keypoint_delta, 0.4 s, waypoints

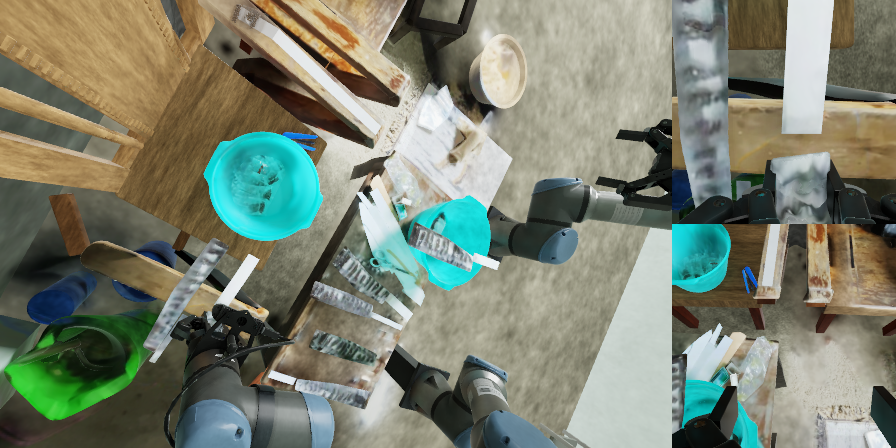R 652 284 46, -42 87 24, 47 -2 88, 88. L -14 602 -280, 0 100 0, 83 0 -55, 32. Camera 722, 40 91 -14, 92 -40 0

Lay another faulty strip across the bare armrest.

L497504507473501516526501482
